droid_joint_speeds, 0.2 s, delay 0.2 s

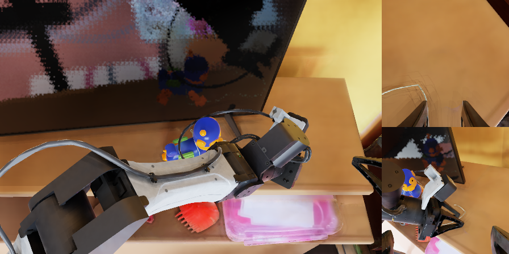R joints -39 65 48 -62 -65 -57, 244 -312 216, 64 65 -41, 57 -76 -32, 85. L joints -61 139 101 -5 -5 -29, 314 -232 39, 42 -60 -68, -58 -76 30, 30. Camera 8 3 721, 48 -4 -87, -2 -100 4

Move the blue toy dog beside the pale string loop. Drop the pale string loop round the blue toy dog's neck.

[0.00, 0.00, 0.00, 0.00, 0.00, 0.00, 0.14, 0.04, -0.31, -0.03, -0.23, 0.02, 0.01, 0.69]
